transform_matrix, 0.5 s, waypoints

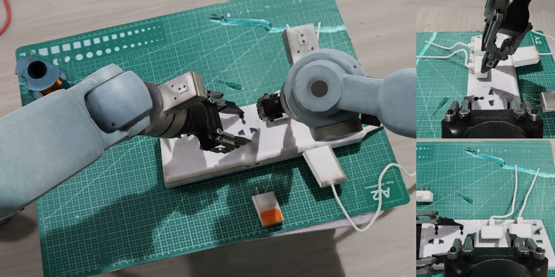R 466 -124 81, 27 1 -96, 3 -100 -1, 51. L 457 -61 48, 2 -63 -78, -100 -3 0, 50. Camera 137 65 1088, 29 -6 -96, -20 -98 0
right matrix: 0.963 0.034 0.269 0.466 0.031 -0.999 0.015 -0.124 0.269 -0.006 -0.963 0.081; gripper: 0.051
left matrix: 0.027 -0.999 0.021 0.457 -0.775 -0.034 -0.631 -0.061 0.631 0.001 -0.776 0.048; gripper: 0.050

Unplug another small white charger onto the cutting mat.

right matrix: 0.962 0.035 0.270 0.472 0.034 -0.999 0.011 -0.126 0.270 -0.002 -0.963 0.064
